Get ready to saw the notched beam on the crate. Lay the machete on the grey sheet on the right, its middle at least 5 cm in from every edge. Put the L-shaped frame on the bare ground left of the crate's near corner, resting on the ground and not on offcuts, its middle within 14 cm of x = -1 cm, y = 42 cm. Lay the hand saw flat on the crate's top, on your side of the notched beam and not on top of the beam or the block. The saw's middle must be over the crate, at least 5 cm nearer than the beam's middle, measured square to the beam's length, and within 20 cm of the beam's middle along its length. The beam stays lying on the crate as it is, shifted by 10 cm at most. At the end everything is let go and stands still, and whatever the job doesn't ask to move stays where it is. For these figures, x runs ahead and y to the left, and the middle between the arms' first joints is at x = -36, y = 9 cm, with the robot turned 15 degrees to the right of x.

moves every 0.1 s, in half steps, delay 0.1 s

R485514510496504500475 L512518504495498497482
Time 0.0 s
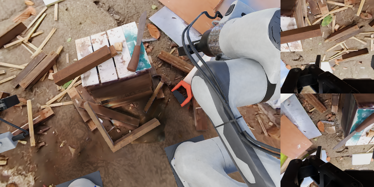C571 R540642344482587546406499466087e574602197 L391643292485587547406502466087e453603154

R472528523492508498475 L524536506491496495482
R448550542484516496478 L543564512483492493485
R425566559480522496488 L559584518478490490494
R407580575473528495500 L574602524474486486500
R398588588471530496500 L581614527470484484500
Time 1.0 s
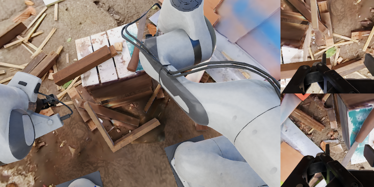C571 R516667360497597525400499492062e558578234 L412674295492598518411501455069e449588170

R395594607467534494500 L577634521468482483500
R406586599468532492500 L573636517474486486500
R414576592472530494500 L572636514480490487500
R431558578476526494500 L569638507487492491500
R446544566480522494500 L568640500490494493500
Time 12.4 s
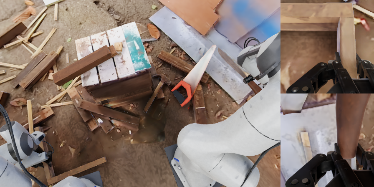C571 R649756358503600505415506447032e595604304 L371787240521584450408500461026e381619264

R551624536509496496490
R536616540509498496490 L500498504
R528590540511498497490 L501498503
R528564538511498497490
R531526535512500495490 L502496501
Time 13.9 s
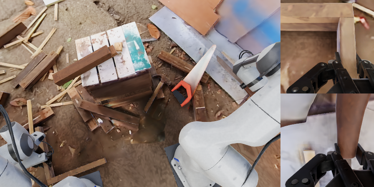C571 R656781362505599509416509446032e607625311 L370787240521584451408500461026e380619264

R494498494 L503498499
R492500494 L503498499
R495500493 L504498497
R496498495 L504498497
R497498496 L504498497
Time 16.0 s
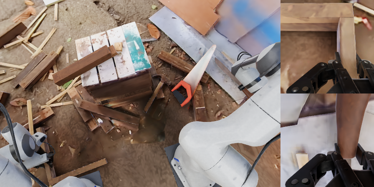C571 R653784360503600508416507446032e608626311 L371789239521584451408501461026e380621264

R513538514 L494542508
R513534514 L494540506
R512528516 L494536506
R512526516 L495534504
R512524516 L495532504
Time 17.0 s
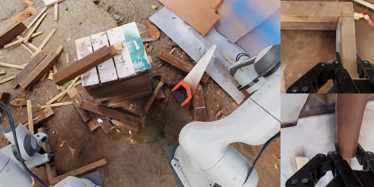C571 R655788362504600509416508446032e609630312 L371793240521584450407501462026e379625266

R500500500 L500500500500500500490
R500500500
L500498500
L500496500
L500494500
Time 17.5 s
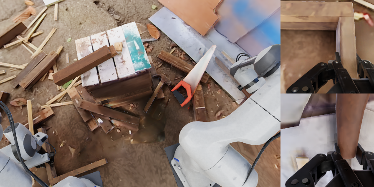C571 R655788362505599509416509446032e609631312 L371793240521584450408501462026e379625266

R496502498 L500494500
R496502498500500500527 L500494500500500500539
R496502498500500500527 L500494500500500500539
R496502498500500500527 L500494500500500500539
R496500495499500502520 L500494500500500500531
R497500496499500502511 L500494500500500500523
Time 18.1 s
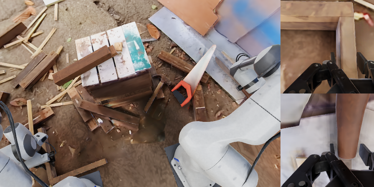C571 R655789362505599510416509446052e609631312 L371793240521584450408501462046e379625266

R497498496 L500494500500500500515
R497498496 L500494500500500500506
R496498498 L500494500
R496498498 L501494498
R496498498 L501496498
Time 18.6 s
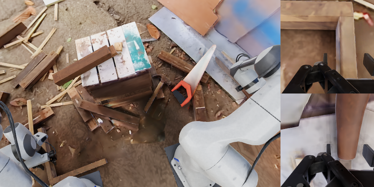C571 R655789362505599510416509446059e609632312 L371793240521584450407500462066e379625266

R496498498 L502496496
R497498496 L503496495
R497498496 L502496496
R497498496 L502498496
R499498497
R499496497
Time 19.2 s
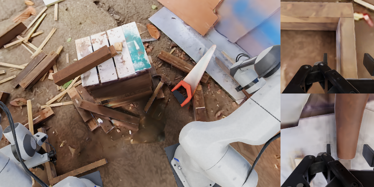C571 R655789362504599510416509446059e609630312 L371792240521584450408501462065e379623265

R497472496 L496478507
R498448495 L492458514
R492410489 L489424524
R486378483 L486396534
R452362474498500499500 L485372544
R422356467497500496500 L485358553
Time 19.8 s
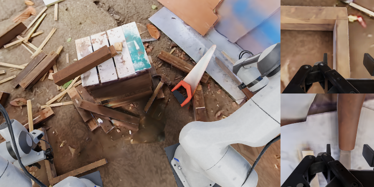C571 R655779363505599510416509446059e607624310 L368783243520584450408499462065e382616263

R379392460497500494500 L482352563
R347426456497500489500 L481354569
R335464457498502487500 L479358573
R333486456500502484500 L476362574
R341496458501504485500 L472368578
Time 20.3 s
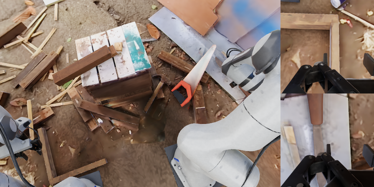C571 R632765359507599509417511446059e592607309 L363757254520584449408498462065e393597253

R352498459502504483500 L466372580
R359496463502504483500 L467384578
R363492467502504483500 L468396572
R366492471503504481500 L474420561
R367492474503504481500 L479438552
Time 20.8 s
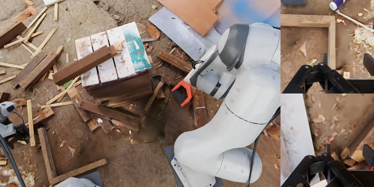C571 R597768353514599508417516447059e568605317 L357732267519584450408498462065e403587245

R368496475503504481500 L485466537
R370500476503504481500 L491486525
R374502480506504480500 L495498518
R378506482507504479500 L497502514
R392506485506502480500 L496502516
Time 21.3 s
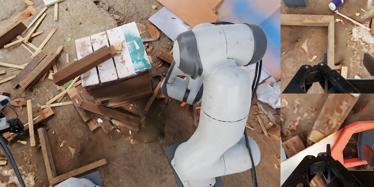C571 R569769348519598507417520448059e542606318 L356727269519584450408498462065e404586244

R404506489506502480500 L496502516
R429506496504502484500 L494504515
R449504507505502487500 L494506511
R478502515506502489500 L494508506
R503500520506504492500 L497506501
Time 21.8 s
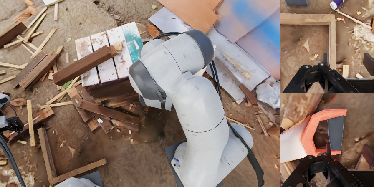C571 R548771343526596508419527447059e515609309 L356727271521584450407500462065e404586245

R518498521506504494500 L498504499
R523498521505504496500
R521496520505502496500
R516496517
R510498515
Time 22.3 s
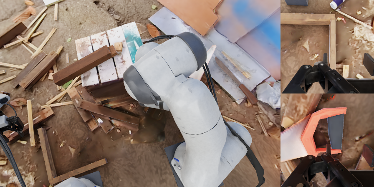C571 R549771344528596509418529450059e512610308 L355728271521584450408501462065e403587245

R506500510
R503500506
hold
hold
hold
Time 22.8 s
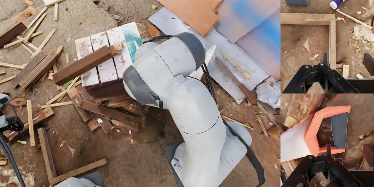C571 R550771345529595510419530450059e512611308 L355728272521584450408501462065e403587245

hold
hold
hold
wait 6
R510526499
R517552502497502501500
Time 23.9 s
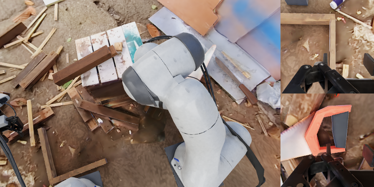C571 R550771346529595510419530449059e512613309 L355727272521584450408501462065e403587245

R525578504
R527594510495502502500
R518584512e527578564
R511580513
R502570513
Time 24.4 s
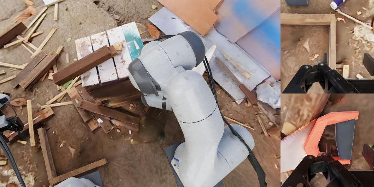C571 R556781345531595508420530449059e515621317 L355727271521584450408501462065e403587245

R496564512
R493550510
R491544509
R490538506502504505500
R490536506502504505500
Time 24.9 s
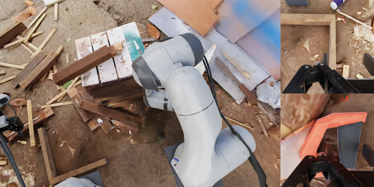C571 R559789346531595508420531448059e517629322 L355727271521584450408501462065e403587245

R490534506502504505500
R490534506502504505500
R490534506502504505500
R489532503502504505500
R489526503502504505500
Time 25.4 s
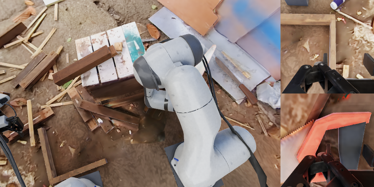C571 R560793347532595508421531448059e518633324 L355727271521584450408501462065e403587245

R486520504502504505500
R485516503501504507500
R483514502501504507500
R483512502501506507500
R485512503502506505500
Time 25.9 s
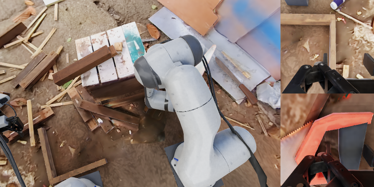C571 R560794347531595508421531448059e518635325 L355727271521584450408501462065e403587245

R487510502500504504500
R493508501
R496506498
hold
hold
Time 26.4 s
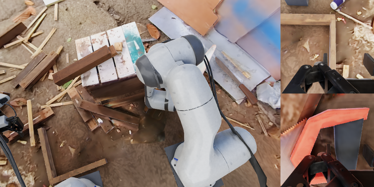C571 R558796347529595508419529449059e520635326 L355727271521584450408501462065e403587245

hold
hold
hold
R500498500500500500460
R500498500500500500460
R500498500500500500460
